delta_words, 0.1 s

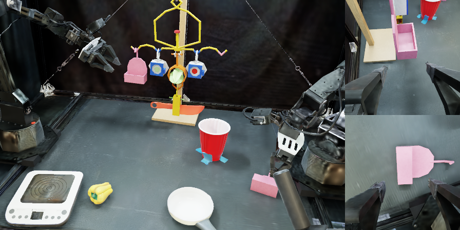R 297 526 702, -23 97 12, 43 -1 90, 62. L -193 401 1097, 84 50 -20, -23 1 -97, 57. Camera 618, 2 47 88, 100 -4 0

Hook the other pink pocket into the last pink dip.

R left 2 down 9 away 2 tipaway 0 open 1 L right 0 open 1
